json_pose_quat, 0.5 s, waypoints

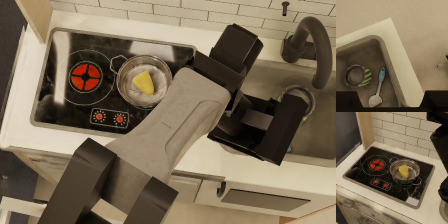R 325 -209 69, -9 -60 -79, -94 32 -14, 32. Camera 98 -115 876, 29 4 -96, 14 -99 0
{"arm": {"position": [0.325, -0.209, 0.069], "rotation": [0.217, 0.531, -0.784, 0.237], "gripper": 0.032}}

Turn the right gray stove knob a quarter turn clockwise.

{"arm": {"position": [0.286, -0.148, 0.108], "rotation": [0.075, 0.610, -0.751, 0.241], "gripper": 0.000}}
